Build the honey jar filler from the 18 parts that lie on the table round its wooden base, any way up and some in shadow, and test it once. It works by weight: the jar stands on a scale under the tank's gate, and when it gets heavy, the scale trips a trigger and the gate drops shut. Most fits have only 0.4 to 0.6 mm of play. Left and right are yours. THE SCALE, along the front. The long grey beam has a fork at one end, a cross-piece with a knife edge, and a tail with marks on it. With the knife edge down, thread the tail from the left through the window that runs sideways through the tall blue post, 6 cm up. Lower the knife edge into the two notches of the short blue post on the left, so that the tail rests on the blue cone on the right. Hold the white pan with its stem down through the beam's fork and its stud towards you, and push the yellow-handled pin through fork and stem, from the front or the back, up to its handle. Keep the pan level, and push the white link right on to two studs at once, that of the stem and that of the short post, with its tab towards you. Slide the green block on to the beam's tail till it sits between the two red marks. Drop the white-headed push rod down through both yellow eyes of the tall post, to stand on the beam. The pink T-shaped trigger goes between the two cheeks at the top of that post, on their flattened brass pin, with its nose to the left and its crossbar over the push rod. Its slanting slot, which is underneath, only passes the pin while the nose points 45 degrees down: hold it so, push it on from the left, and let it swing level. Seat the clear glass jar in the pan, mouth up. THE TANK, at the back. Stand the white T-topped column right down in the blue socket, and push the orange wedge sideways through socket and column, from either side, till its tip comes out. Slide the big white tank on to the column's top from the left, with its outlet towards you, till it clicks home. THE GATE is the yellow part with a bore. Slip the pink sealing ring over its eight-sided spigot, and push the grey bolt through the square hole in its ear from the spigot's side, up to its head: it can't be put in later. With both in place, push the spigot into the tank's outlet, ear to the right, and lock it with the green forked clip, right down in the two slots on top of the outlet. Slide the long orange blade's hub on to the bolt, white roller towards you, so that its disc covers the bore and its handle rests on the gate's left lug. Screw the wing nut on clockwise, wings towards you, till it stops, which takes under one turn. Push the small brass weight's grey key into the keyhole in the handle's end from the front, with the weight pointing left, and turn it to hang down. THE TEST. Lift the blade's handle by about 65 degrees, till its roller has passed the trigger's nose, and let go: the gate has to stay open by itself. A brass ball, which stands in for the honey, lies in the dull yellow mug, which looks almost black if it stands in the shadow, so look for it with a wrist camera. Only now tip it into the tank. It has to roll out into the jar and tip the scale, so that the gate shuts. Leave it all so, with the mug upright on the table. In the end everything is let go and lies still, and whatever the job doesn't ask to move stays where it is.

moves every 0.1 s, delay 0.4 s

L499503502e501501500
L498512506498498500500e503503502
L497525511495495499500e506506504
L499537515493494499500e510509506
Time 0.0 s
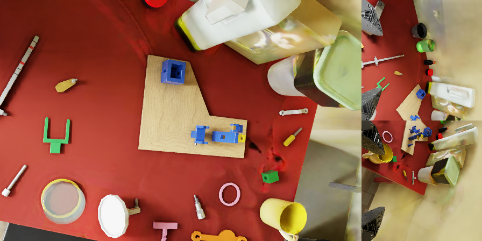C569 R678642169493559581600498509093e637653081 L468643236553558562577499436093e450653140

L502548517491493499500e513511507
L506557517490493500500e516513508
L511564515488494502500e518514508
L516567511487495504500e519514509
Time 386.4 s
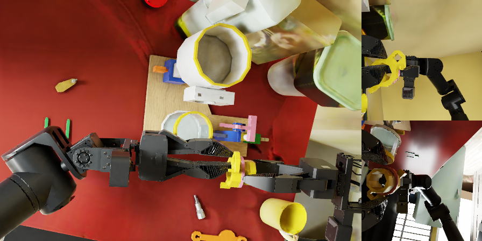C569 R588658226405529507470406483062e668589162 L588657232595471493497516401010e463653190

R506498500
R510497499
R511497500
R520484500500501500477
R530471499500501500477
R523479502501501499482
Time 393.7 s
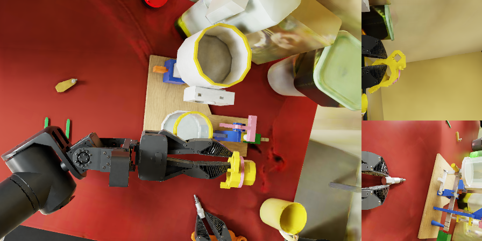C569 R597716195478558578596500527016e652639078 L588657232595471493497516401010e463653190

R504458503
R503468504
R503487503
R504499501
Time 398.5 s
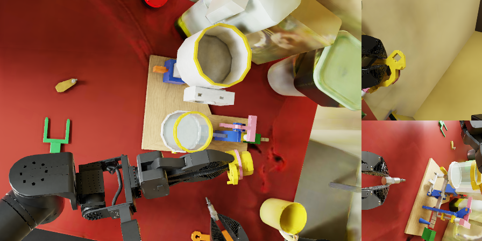C569 R603705196466559573591499542016e666625084 L588661232593469518536575445010e463659178

R527446535504476494490e519445546
R517439534504475494490e510448544
R503430533504473496490e506443550
R492414536505467496490e503426566
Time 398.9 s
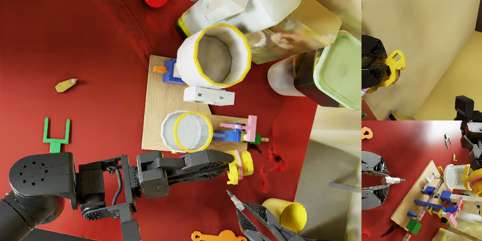C569 R616694205447560561573496568016e677609097 L588661232593469518536575445010e463659178

R481401536506462495490e499408580
R472395533507459494490e494391590
R467396527507459493490e489377594
R467405520506462492490e485367591
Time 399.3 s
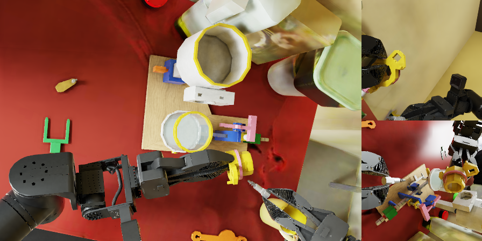C569 R620678214437560549555490583016e680603106 L588661232593469518536575445010e463659178

R472421514504468491490e483363583
R481440508503475491490e482365571
R490457504502482491490e481369558
R499472501501488492490e480378546
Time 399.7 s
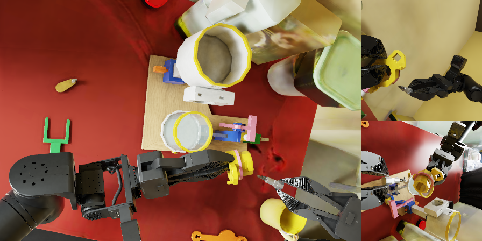C569 R614661220427558537536486592016e681604114 L588661232593469518536575445010e463659178

R505482499500492493490e480388536
R512489499499496493490e480401527
R519494500499500493490e481416519
R528497501499503493490e484433508
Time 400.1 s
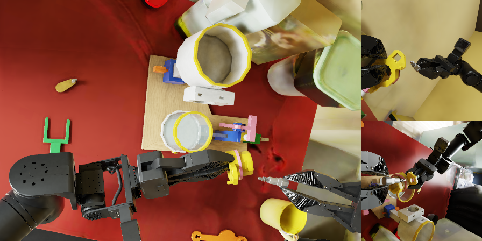C569 R606649222422558525518481597016e681595125 L588661232593469518536575445010e463659178

R531498502499505494490e488454500
R522500501499504496490e494477497
R508503499
R502503499
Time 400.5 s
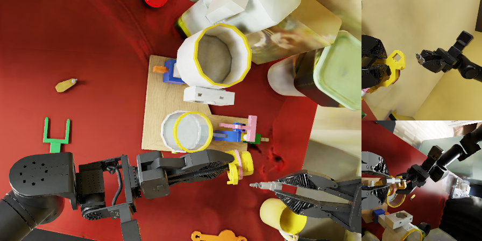C569 R603646222422559520510481598015e679580131 L588661232593469518536575445010e463659178

R502503499
R501503499
R501503499
R501502499
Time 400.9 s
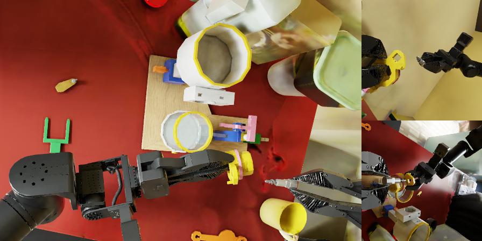C569 R609645222425562522513481597015e677571131 L588661232593469518536575445010e463659178

hold
hold
hold
hold
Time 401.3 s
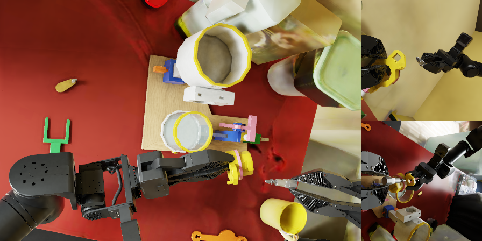C569 R609646222425562522513481597015e677571132 L588661232593469518536575445010e463659178

R500501502500498498490e499499505
R499505506499492494490e495499520
R494508513498485490490e491502538
R485508519498481490490e486508550
R477507520498480493490e484515552
R474505518498483496490e484519545
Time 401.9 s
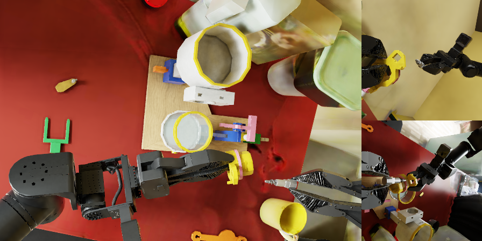C569 R610648223427567515505483598015e675572138 L588661232593469518536575445010e463659178

R479502513499489499490e489516530
R488499507500495500490e495508513
R496498503
R498498501
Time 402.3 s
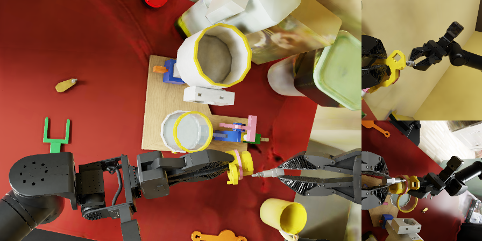C569 R604651228433574496481488597015e671574151 L588661232593469518536575445010e463659178

R498498501
R497498501
R498498501
hold
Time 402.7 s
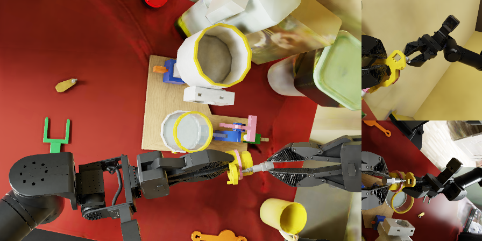C569 R601652230434575493477488597015e669577157 L588661232593469518536575445010e463659178

hold
hold
hold
R499500499501501501490
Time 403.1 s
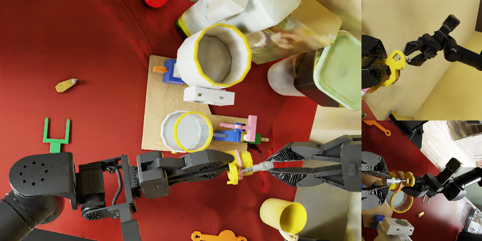C569 R601651230433574493477488596015e669578157 L588661232593469518536575445010e463659178

R498500499501503501490
R499500498500503501490
R499500498501503501490
R499501498501503501490
R500501497500503501490
R500503498
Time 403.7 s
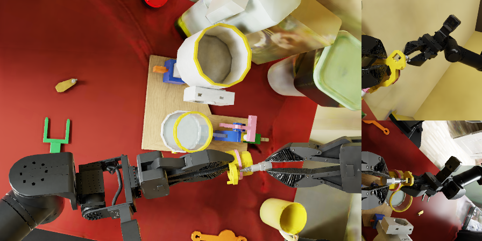C569 R600651230433574495479487597015e670578156 L588661232593469518536575445010e463659178

R500503498
R500503498
R500503498
R500504499
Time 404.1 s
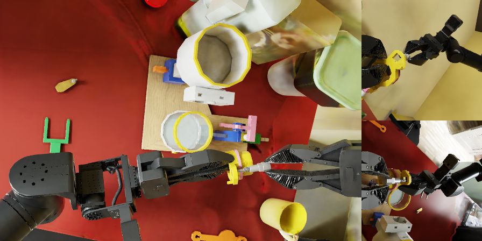C569 R599651230431573498482485597015e670577154 L588661232593469518536575445010e463659178

R499504498
R499504498
R499504498
R499504498
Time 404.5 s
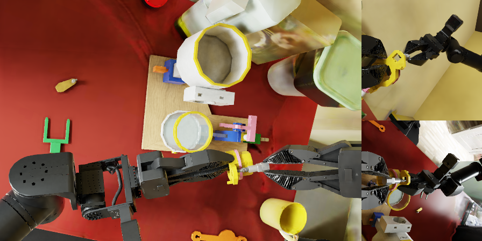C569 R598651230431573499482485597015e670577154 L588661232593469518536575445010e463659178

R498504498
R498504497
R498504498
R498504498
